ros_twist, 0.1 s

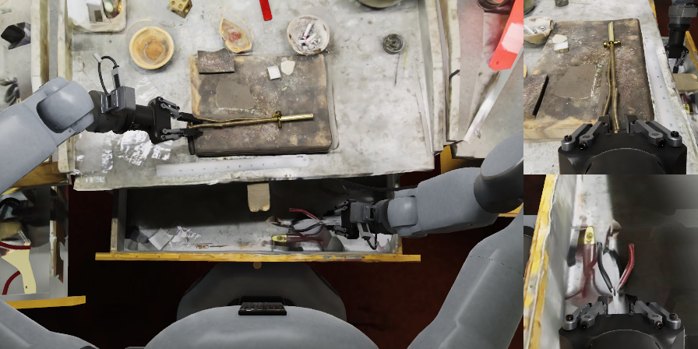R 282 -158 -208, 4 50 -86, 100 -2 3, 24. L 458 136 38, 7 -71 -70, -100 -9 0, 22. Camera 167 1 1112, 17 0 -98, 0 -100 0

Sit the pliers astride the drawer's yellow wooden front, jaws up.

right_twist: {linear: {x: 0.004, y: 0.003, z: -0.007}, angular: {x: 0.00, y: 0.00, z: 0.00}}
right_gripper: {position: 0.023}
left_twist: {linear: {x: 0.000, y: 0.000, z: 0.000}, angular: {x: 0.00, y: 0.00, z: 0.00}}
left_gripper: {position: 0.020}
